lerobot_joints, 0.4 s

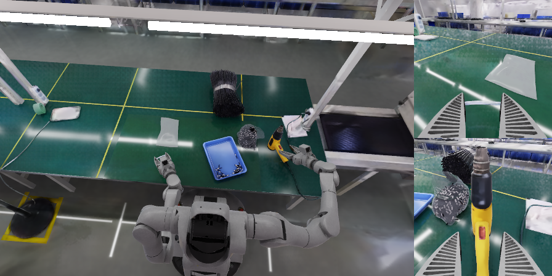R joints -74 -66 3 -75 41 -18 48, 593 -476 126, 71 41 -58, 50 -87 0, 77. L joints 96 -3 2 -124 -12 30 37, 503 359 61, 76 47 -45, 53 -85 0, 68. Camera -175 7 1374, 55 3 -84, 8 -100 1
{"right_j1.pos": -73.5, "right_j2.pos": -65.8, "right_j3.pos": 3.4, "right_j4.pos": -74.9, "right_j5.pos": 41.3, "right_j6.pos": -18.0, "right_j7.pos": 47.8, "right_grip.pos": 65, "left_j1.pos": 96.1, "left_j2.pos": -3.4, "left_j3.pos": 2.2, "left_j4.pos": -124.3, "left_j5.pos": -11.8, "left_j6.pos": 30.1, "left_j7.pos": 37.4, "left_grip.pos": 56}

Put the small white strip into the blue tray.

{"right_j1.pos": -73.5, "right_j2.pos": -65.8, "right_j3.pos": 3.4, "right_j4.pos": -74.9, "right_j5.pos": 41.3, "right_j6.pos": -18.0, "right_j7.pos": 47.8, "right_grip.pos": 65, "left_j1.pos": 94.9, "left_j2.pos": -2.7, "left_j3.pos": 11.1, "left_j4.pos": -125.9, "left_j5.pos": -9.2, "left_j6.pos": 35.7, "left_j7.pos": 37.8, "left_grip.pos": 47}
